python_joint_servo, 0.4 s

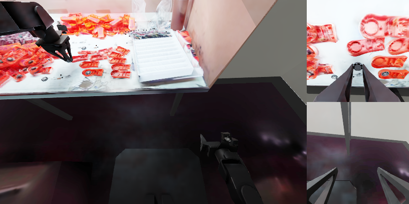R joints 41 9 -3 -116 -1 -3 19, 326 -262 -167, 83 -7 -55, 1 -99 14, 99. L joints 94 -50 -113 65 104 13 -75, 639 429 39, -2 2 -100, 1 -100 -2, 23. Torso joints 160. Base. Camera 220 23 353, 50 1 -87, 0 -100 -1
right.servo_j([0.714, 0.149, -0.052, -2.018, -0.018, -0.046, 0.324])
right.gripper.move(0.099)
left.servo_j([1.649, -0.879, -1.968, 1.134, 1.808, 0.221, -1.301])
left.gripper.move(0.023)
torso.move(0.160)
base.move(0.000, 0.000, 0.000)

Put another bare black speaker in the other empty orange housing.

left.servo_j([1.650, -0.847, -1.968, 1.249, 1.838, 0.407, -1.275])
left.gripper.move(0.010)
